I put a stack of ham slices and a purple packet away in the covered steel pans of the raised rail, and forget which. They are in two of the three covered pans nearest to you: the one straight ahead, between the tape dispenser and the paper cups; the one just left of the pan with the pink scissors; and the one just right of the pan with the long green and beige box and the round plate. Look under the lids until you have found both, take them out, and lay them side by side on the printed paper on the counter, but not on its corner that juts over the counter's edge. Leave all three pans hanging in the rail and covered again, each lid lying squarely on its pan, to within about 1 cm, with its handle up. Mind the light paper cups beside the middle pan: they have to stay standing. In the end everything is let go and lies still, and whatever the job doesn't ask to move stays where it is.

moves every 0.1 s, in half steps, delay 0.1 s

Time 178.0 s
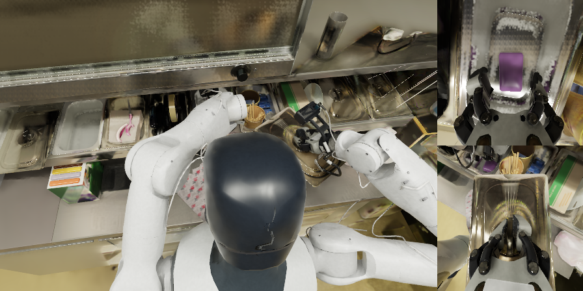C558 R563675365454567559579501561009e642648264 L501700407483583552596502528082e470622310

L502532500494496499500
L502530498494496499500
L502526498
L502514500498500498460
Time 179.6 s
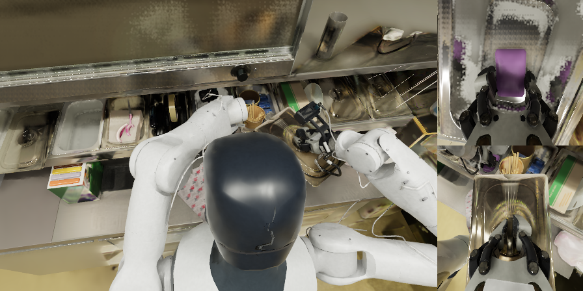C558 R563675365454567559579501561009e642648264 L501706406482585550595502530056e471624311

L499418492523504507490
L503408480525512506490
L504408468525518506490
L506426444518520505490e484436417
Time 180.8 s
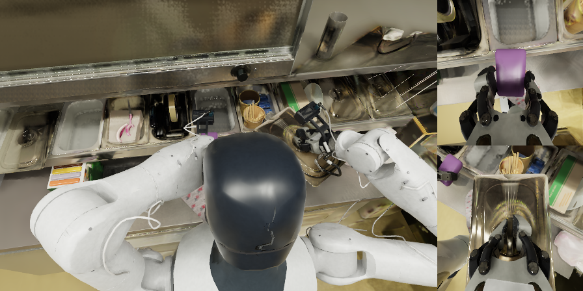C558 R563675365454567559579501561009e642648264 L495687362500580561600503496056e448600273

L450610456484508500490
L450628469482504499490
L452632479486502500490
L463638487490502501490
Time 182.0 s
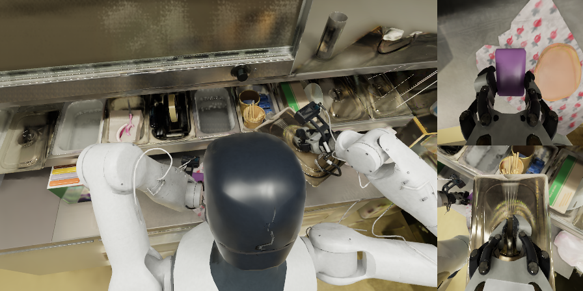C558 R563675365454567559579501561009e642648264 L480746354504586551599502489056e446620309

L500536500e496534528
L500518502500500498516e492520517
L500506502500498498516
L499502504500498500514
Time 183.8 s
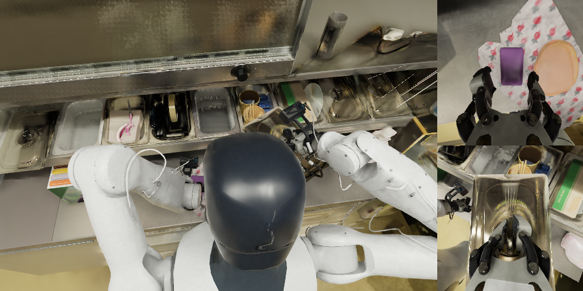C558 R549674365456565562583502556009e637638270 L479740351505587550599502488069e442616303

R384522492499508496491e422406566 L417396502500506500492
R381522495499508496491 L409392503502506500500e424462354
R385522514499512496491 L398396504e426482354
R389520531501518496491 L397402502508498497500
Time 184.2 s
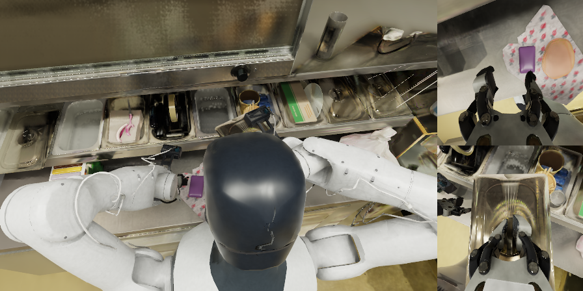C558 R526677365462566565587502549009e619619282 L462720350507588547598503481060e429606277

R401524555499526496491 L391408501512494498464
R413526573498530498491 L385414500512490498464
R431524591500530498491 L381418499515488496477
R442522599500528498491e363494543 L379422499517488496494e474532399
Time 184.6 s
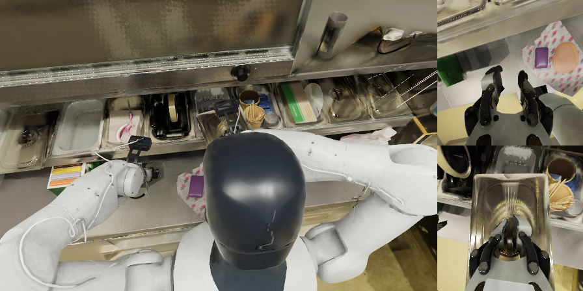C558 R509681377476566571595501530009e592609297 L440703349506585553599503484028e421607252

R462516600498522500491e383500526 L379428497516486498500e476536416
R480508600502518498491 L379430497515486496500
R494506574500514498491 L375436498515488496500
R496508544500508500491 L368444502514488498500
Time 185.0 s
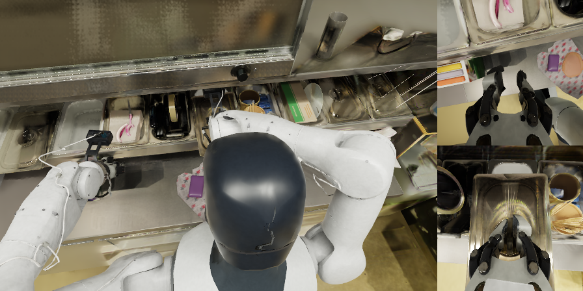C558 R502683396487567574599501516009e572609304 L415689349503579561600503492025e418613236

R499502522e465498487 L365456501512488500500
R501502508e467492475 L362464503512488500500e463532491
R506496503 L362476503510488499500e454538499
R504496503 L364480507510488497500
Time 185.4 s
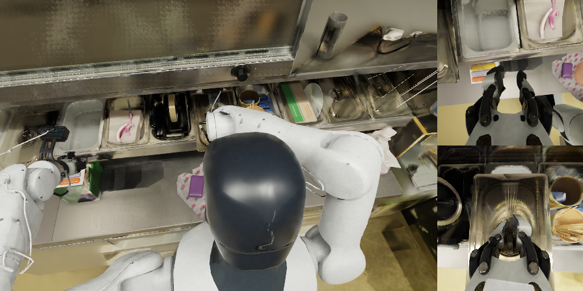C558 R501684400488567574599502514009e566609303 L388681349497574568600504500025e413618233

L362484507510488499500
Re484496486 L360490506510490501500
Re482496483 L363492515508490499500
R504498503 L363494523508490499500
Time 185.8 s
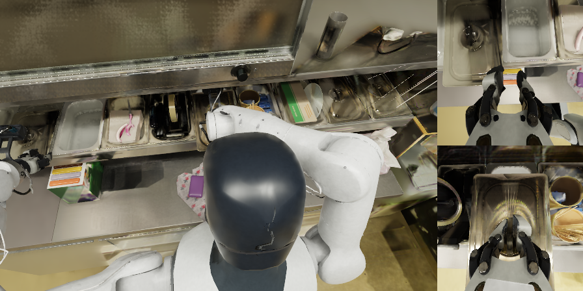C558 R501684400489566574599502514009e565609302 L360677351492569572600503507025e403625238

L386498536506494501500e441560558
L408504548e446562567
L443502542
L464502527
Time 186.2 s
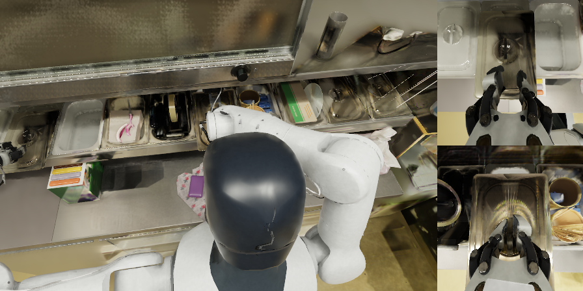C558 R501684400489566574599501513009e564609301 L338677358490567574599503511025e393634249

L484502514
L497502506
hold
hold
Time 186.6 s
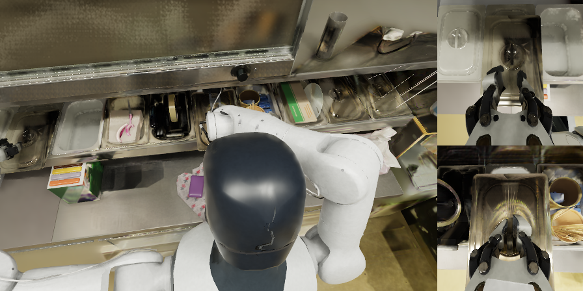C558 R501684400489566574599501514009e564609301 L335677361489566574599503512025e392636254

hold
R498506514 L500504514
R494510525 L498508530
R490524553 L494518556500502500500
R487534575 L491524578500504500500
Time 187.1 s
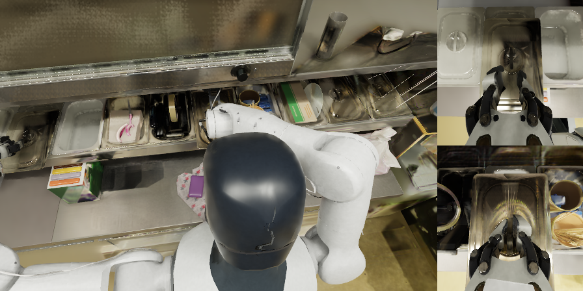C558 R500685404489566574599502514009e562611304 L335678365490566574599503511025e391637258

R488542581 L491532565
R487542577 L492538545
R490540553e490542557 L494536527
R496536532e502534545 L497532518
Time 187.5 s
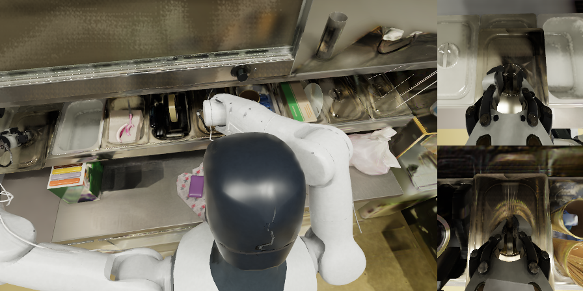C558 R498691419489566574599501514009e557618314 L333684377491566575599503510025e391639271

R496534514 L497518508498500500474
R497530508 L498510500498500500475
R499514504498502500514 L500492500500502500487
R500502502498502500509 L502480500500502500491
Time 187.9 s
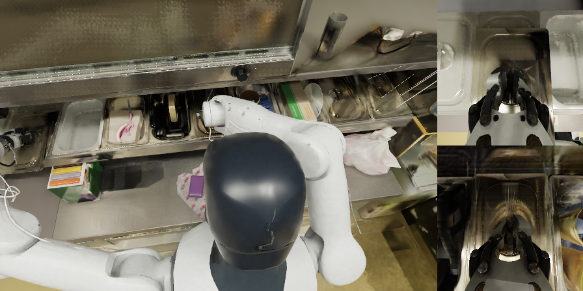C558 R497697423489566574599501513010e557622320 L333686378491566574600503509009e392640274

R501490494500500500507e512498504 L517476506500500500491
R502484486e516492498 L535476513502500500491
R503472464498500500540 L570484522e499484462
R505464448498500500540 L593488527e500484456
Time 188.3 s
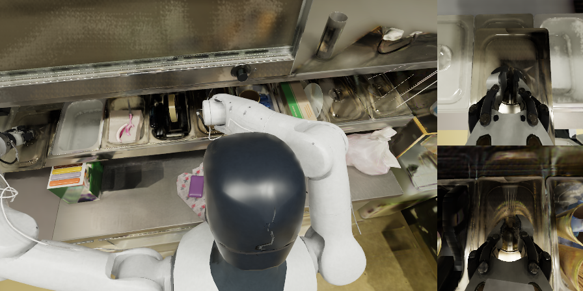C558 R498694421490566574599501513024e559621319 L337684379491567573599503510009e392638272

R508462432500500500540 L617488541
R511466425500500500540 L619492545
R506478440500498500540 L602502551
R503486462500498500540 L585506556502502502491
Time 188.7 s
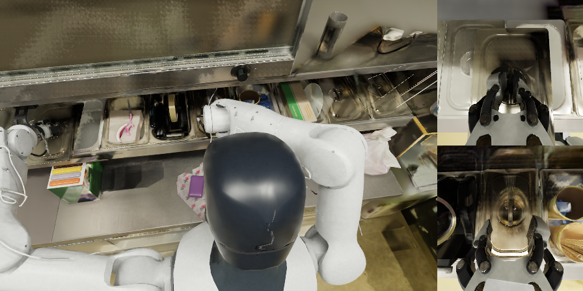C558 R499687408490566574599502513084e563614311 L358684387491567574599502510009e394634268

R503498482498500498528e491488475 L563514557
R501500494500500500515e483492479 L551518556500500500491
L527524540
R504502501 L512524526
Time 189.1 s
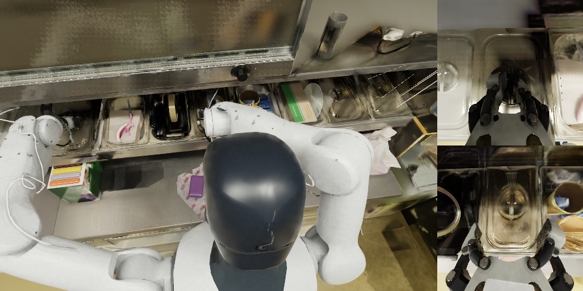C558 R500685405489566574599502513119e563612307 L370687398491567574599502510009e397632275

R500506498 L502524512
R500506498 L501520510e493514507
R500504498 L499508506500500500514
Re491498491 L500502500498498498509
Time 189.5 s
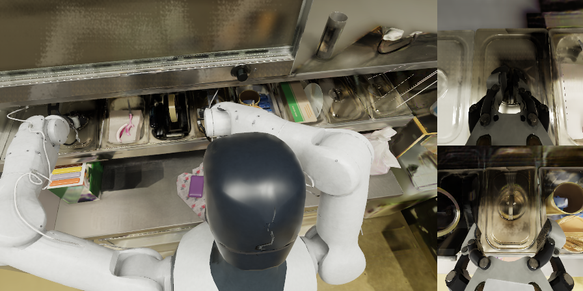C558 R500685405489566574599502513120e563611306 L371691401490566574599503510010e397633278

Re489498490 L499492492498500500506
L498480488
L503466468502500500540
L507458450502500500540
